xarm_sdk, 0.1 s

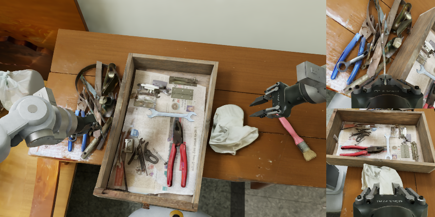R 415 -156 175, -1 51 -86, 100 1 -1, 30. L 345 292 72, 27 -26 -93, 47 -80 36, 5. Camera 89 61 951, 36 4 -93, 12 -99 0
right.set_servo_cartesian([414.8, -155.9, 174.9, -179.6, -30.3, 90.6])
right.set_gripper_position(248)
left.set_servo_cartesian([344.6, 291.7, 72.0, 158.6, -5.6, 32.4])
left.set_gripper_position(39)

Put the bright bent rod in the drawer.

right.set_servo_cartesian([414.8, -155.9, 174.9, -179.6, -30.3, 90.5])
right.set_gripper_position(249)
left.set_servo_cartesian([347.9, 288.7, 108.3, 157.9, -6.2, 32.1])
left.set_gripper_position(0)
